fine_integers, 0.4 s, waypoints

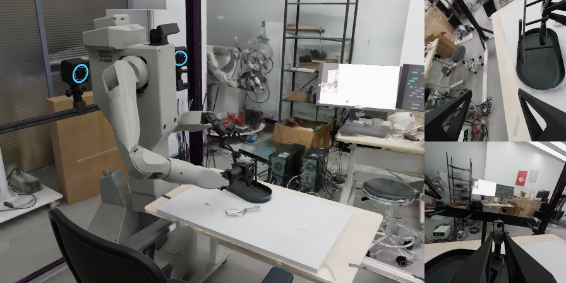R 552 61 166, 50 85 14, 84 -52 15, 21. L 416 260 183, 78 -3 -63, -34 -86 -38, 89. Camera 945 -1668 933, -31 89 -34, 94 33 0
55202,6113,16617,-14267,-9680,-17906,2145,41551,25975,18267,-25706,7191,-12353,8916

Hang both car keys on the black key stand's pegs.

55900,7129,16448,-14296,-9652,-17979,0,41546,25981,18264,-25706,7195,-12353,8916
